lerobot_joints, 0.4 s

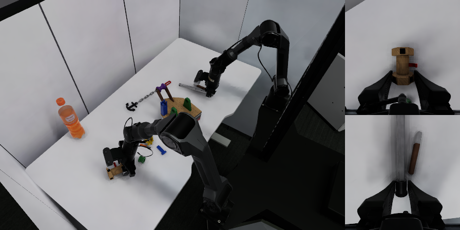R joints 24 110 -52 -20 38 29, 302 -223 18, 11 -15 -98, 18 -97 17, 29. L joints -1 114 -64 30 36 -82, 387 372 28, 18 29 -94, 85 -53 0, 53. Camera -38 620 937, 36 -51 -78, -82 -57 0
{"right_j1.pos": 24.0, "right_j2.pos": 109.8, "right_j3.pos": -52.4, "right_j4.pos": -20.0, "right_j5.pos": 37.9, "right_j6.pos": 28.7, "right_grip.pos": 29, "left_j1.pos": -0.7, "left_j2.pos": 113.9, "left_j3.pos": -64.4, "left_j4.pos": 29.6, "left_j5.pos": 36.1, "left_j6.pos": -81.7, "left_grip.pos": 53}

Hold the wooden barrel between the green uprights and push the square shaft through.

{"right_j1.pos": 23.8, "right_j2.pos": 107.0, "right_j3.pos": -52.9, "right_j4.pos": -18.3, "right_j5.pos": 40.3, "right_j6.pos": 25.1, "right_grip.pos": 10, "left_j1.pos": -0.9, "left_j2.pos": 111.7, "left_j3.pos": -65.7, "left_j4.pos": 27.2, "left_j5.pos": 39.2, "left_j6.pos": -78.0, "left_grip.pos": 37}
